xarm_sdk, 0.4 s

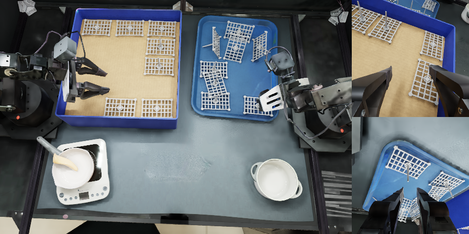R 48 -259 92, 41 23 -88, -44 90 3, 23. L 47 214 150, 12 -82 -56, -94 -27 20, 53. Camera -277 -1 813, 32 1 -95, 4 -100 0
right.set_servo_cartesian([47.8, -259.2, 92.4, 178.3, 27.9, -154.5])
right.set_gripper_position(365)
left.set_servo_cartesian([47.3, 214.1, 150.2, 160.6, -53.5, -58.1])
left.set_gripper_position(850)

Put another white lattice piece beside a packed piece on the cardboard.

right.set_servo_cartesian([48.3, -263.0, 83.9, 180.5, 27.4, -153.5])
right.set_gripper_position(387)
left.set_servo_cartesian([47.3, 214.0, 150.4, 160.6, -53.6, -58.1])
